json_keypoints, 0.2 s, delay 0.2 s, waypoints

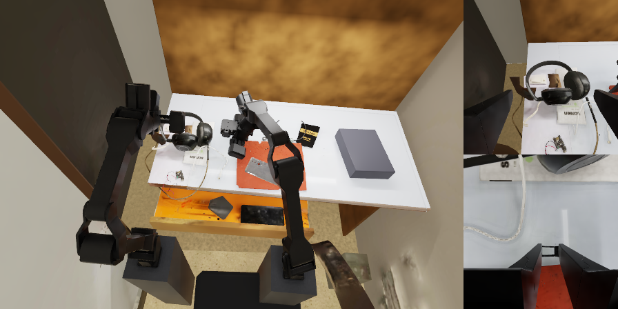R 436 0 39, 3 38 -93, 100 -5 1, 14. L 353 226 274, 76 0 -65, -1 -100 -1, 86. Camera -196 -23 917, 56 2 -83, 8 -100 3
{"right": {"points": [432.3, -45.5, 150.2, 419.1, 0.5, 38.8, 453.5, -1.3, 39.3]}, "left": {"points": [261.7, 226.5, 352.1, 352.4, 173.1, 273.8, 353.9, 279.0, 275.0]}}

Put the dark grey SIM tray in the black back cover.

{"right": {"points": [398.0, -134.9, 148.6, 392.4, -89.2, 37.3, 412.4, -90.0, 37.8]}, "left": {"points": [261.6, 226.3, 352.6, 352.3, 172.8, 274.4, 354.0, 278.8, 275.6]}}
